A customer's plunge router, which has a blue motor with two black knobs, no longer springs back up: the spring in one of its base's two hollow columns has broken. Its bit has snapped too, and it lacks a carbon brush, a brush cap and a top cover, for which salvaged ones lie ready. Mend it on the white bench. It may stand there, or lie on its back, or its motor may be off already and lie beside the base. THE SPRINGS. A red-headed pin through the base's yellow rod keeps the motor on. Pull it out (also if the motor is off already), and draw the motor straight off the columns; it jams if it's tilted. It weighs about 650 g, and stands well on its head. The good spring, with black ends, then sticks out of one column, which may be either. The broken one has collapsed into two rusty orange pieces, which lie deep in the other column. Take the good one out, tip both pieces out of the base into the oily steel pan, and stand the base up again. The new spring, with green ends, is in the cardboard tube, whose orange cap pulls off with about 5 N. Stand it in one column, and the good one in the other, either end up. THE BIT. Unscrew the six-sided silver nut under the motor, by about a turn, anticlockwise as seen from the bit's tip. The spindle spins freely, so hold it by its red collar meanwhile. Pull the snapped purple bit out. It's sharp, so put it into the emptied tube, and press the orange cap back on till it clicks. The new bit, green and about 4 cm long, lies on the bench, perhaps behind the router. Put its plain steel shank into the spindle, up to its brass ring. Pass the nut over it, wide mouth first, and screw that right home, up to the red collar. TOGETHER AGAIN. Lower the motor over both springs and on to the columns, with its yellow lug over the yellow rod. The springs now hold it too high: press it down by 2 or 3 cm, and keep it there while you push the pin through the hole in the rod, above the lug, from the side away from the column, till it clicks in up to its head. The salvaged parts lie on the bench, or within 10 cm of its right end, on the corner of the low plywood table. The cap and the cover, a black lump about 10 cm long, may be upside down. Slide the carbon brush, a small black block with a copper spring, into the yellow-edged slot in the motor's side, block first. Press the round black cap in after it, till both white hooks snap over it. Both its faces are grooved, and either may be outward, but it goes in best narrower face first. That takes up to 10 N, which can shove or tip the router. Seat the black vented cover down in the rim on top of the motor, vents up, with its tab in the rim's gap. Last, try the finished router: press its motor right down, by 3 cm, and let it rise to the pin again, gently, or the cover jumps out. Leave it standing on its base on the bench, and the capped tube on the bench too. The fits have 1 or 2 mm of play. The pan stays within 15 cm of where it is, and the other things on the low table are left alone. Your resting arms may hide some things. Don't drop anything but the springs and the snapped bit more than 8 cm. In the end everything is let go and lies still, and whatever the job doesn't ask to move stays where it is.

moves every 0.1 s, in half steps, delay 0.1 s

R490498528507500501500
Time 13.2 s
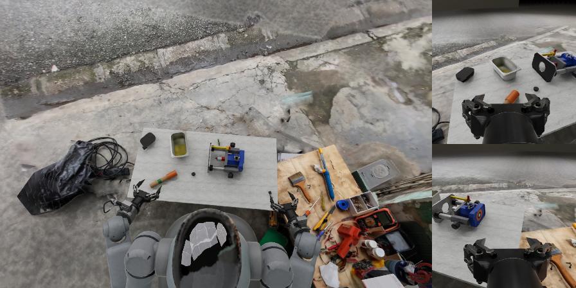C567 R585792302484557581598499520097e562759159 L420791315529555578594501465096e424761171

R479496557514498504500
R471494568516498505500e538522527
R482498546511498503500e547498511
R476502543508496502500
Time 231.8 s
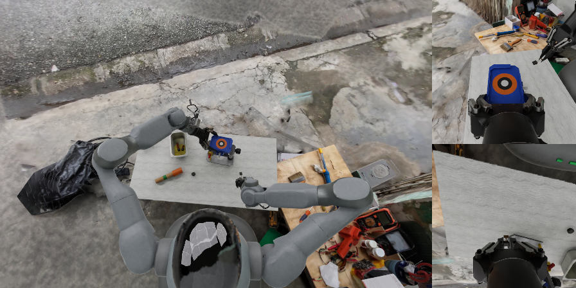C567 R537795324499588548401505489013e614682280 L505784367567573488480503402081e404688312

R425486525513514502490e420522587
R444492515507508501490e442516557
R444492515507508501490
R437488523512514500490
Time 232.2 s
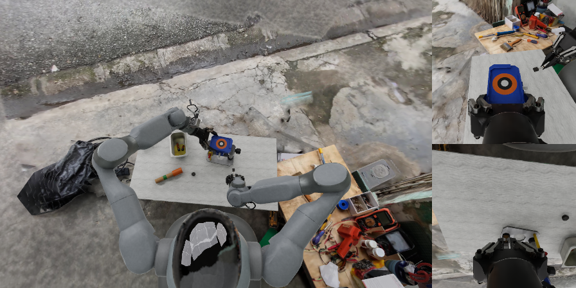C567 R526793329504584554400505500013e601685294 L505784367567573488480503402081e404688312

R424488523513516502490
R444492515507510501490
R447492515509508500490e417492536
R445490521512512500490e409490534
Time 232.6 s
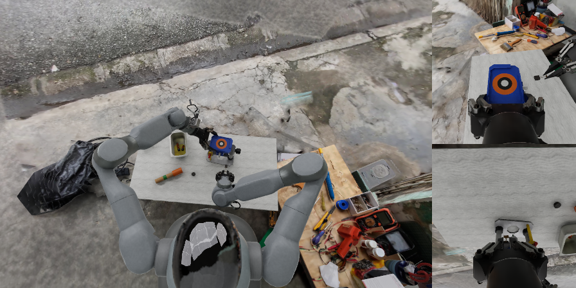C567 R515791333510580559401504511013e585687304 L505784367567573488480503402081e404688312

R443488520509510500490
R453490514507510501490
R465494510505508502490
R482500512
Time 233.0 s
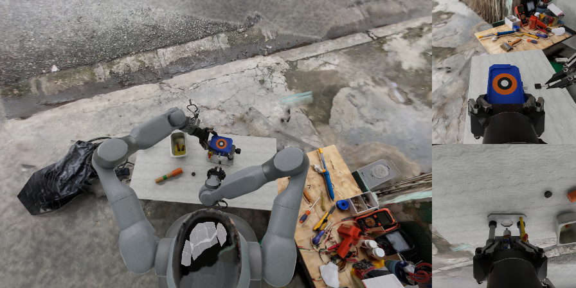C567 R506789337515576563402503520013e571686309 L505784367567573488480503402081e404688312

R496500518
R502500517
R505500513
R504502511e501490497
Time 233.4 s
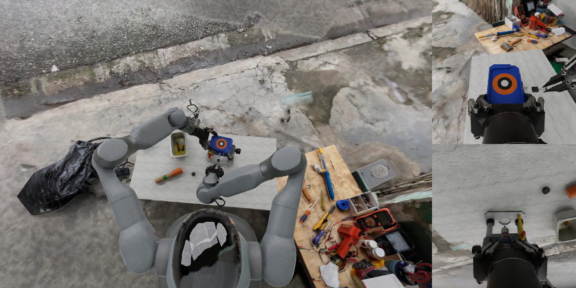C567 R505788340515575564402503520013e570687310 L505784367567573488480503402081e404688312

R504502511e501490497
R503498514
R502498512
R503498510
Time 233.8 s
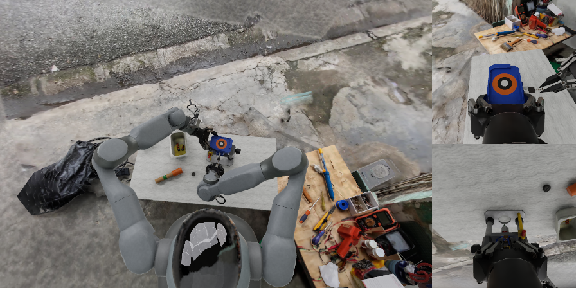C567 R505789343515576564402502520013e570686309 L505784367567573488480503402081e404688312

R503500505
hold
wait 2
R501502506
R502504512
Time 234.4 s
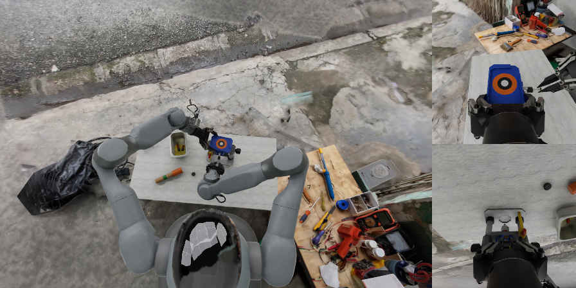C567 R505789344515576564402502520013e571686309 L505784367567573488480503402081e404688312

R505504518
R505502518
R505502518
R505502518
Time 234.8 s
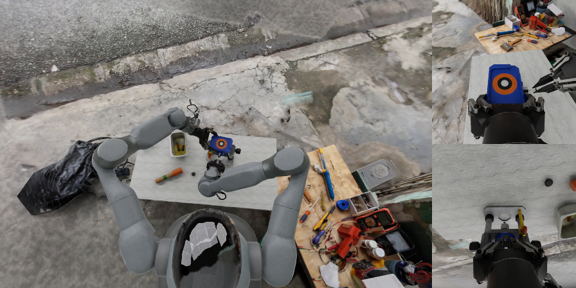C567 R506789347515576564402502520013e572686309 L505784367567573488480503402081e404688312

R505502518
R505502518
R504502516
R505502513
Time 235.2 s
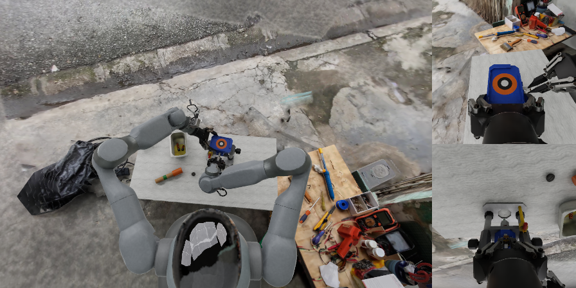C567 R507789351515575564402502520013e573686309 L505784367567573488480503402081e404688312

R503502510
R503502510
R503502510
R504502511
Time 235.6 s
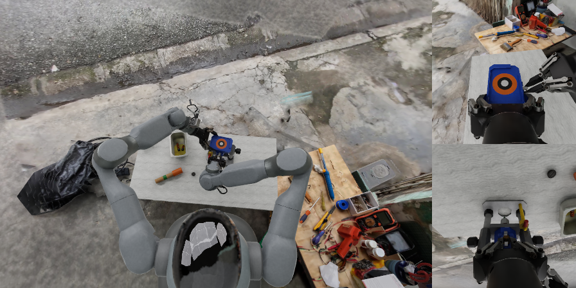C567 R507789354515575564402502520013e574686308 L505784367567573488480503402081e404688312

R503502505
hold
hold
R502500499500500500514
R500500500500500500511
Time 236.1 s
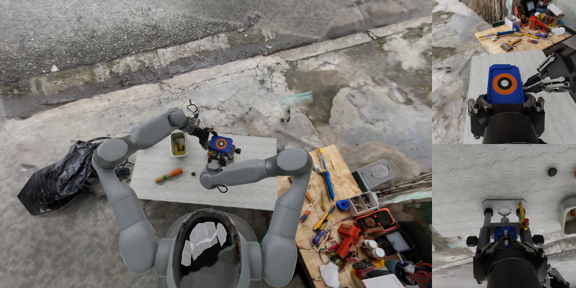C567 R508789355515576564402502520014e575686308 L505784367567573488480503402081e404688312

R501500502500500500509
R501500502
hold
hold
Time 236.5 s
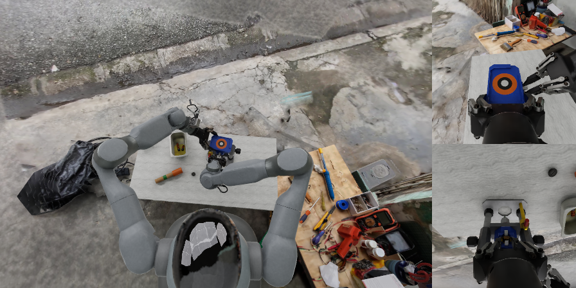C567 R508789355515576564402503520023e575686308 L505784367567573488480503402081e404688312

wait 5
R492492473502498499500
R482486446
R481490449
R465514465501484502505
R454534470503476501505
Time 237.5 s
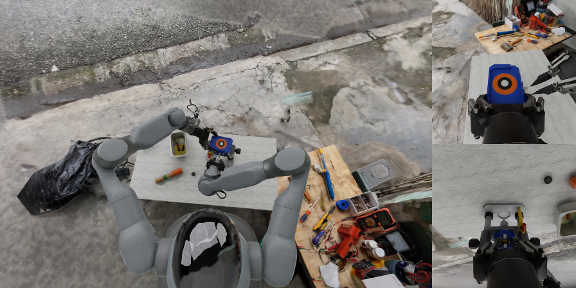C567 R505787348513575565402502518024e572686309 L505784367567573488480503402081e404688312

R448550460502474499500
R467534473502484499500
R467536473502484499505e491550512
R453542473505478502505e493568513
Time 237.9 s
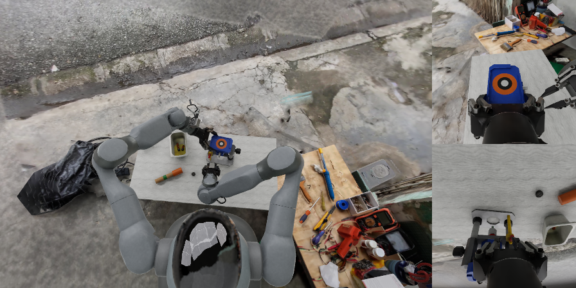C567 R496794344503572569400501504028e567690311 L505784367567573488480503402081e404688312

R449554462503476501500
R467534473502484499500
R466534475502484499505e497560504
R454540475504478500505e499578503
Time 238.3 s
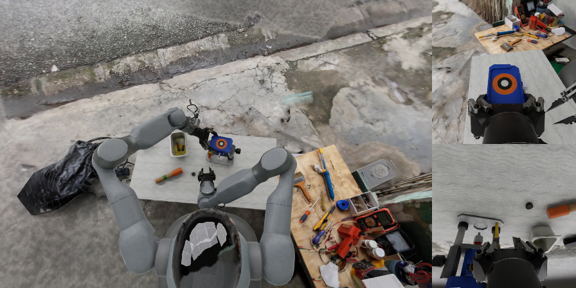C567 R487801339493569572401500490032e564700313 L505784367567573488480503402081e404688312

R457550467504480500500
R468532479504486500500
R471528477502486499505e504558495
R472526481504486500500e518570490
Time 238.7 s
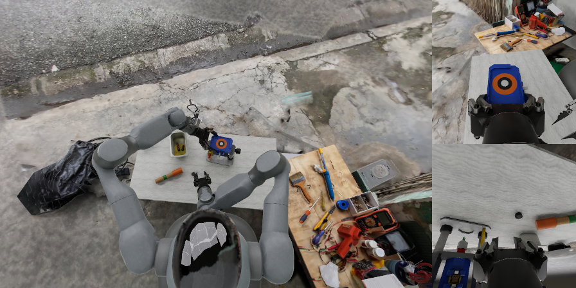C567 R479808335483566573403501477037e562711313 L505784367567573488480503402081e404688312

R481528483503492501500
R484520488502494499500
R484516488502492499500e517548489
R484514488500492500500e527558483
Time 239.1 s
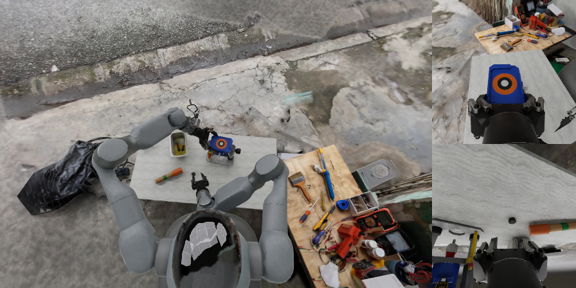C567 R474812333478564574405501470040e563720312 L505784367567573488480503402081e404688312

R495514491
R491506496501498502500
R489506492503496501500e515538485
R490510490500494500500e520546482
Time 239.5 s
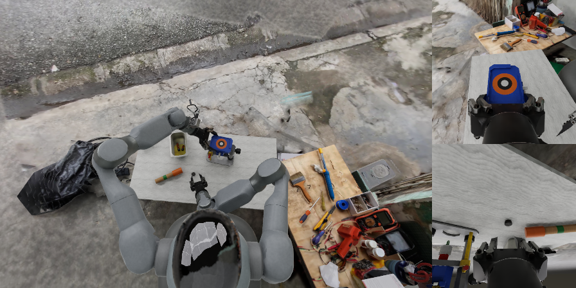C567 R472814332475563574406501467040e566728310 L505784367567573488480503402081e404688312

R495512491
R496502500
R496502497
R495500496
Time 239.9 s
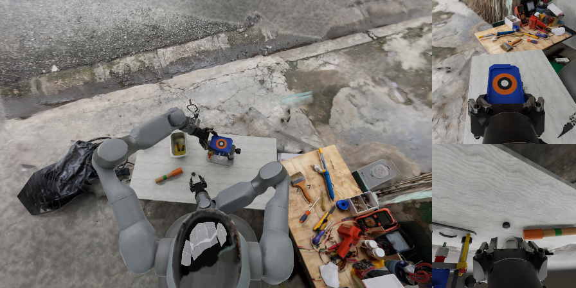C567 R472816331474563573406501466040e569733308 L505784367567573488480503402081e404688312

R497500495
R497500495
R497500495
R497500495
R497500495
R497500495
R498500496
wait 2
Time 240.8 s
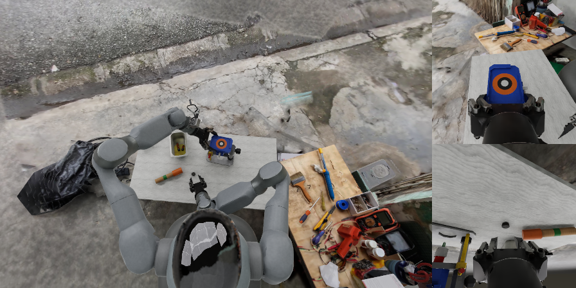C567 R471815331474563573406501465040e569733308 L505784367567573488480503402081e404688312

hold
R494520510
R491536516
R496532518e507538485
R498524517502500499500e513540482
R501524518
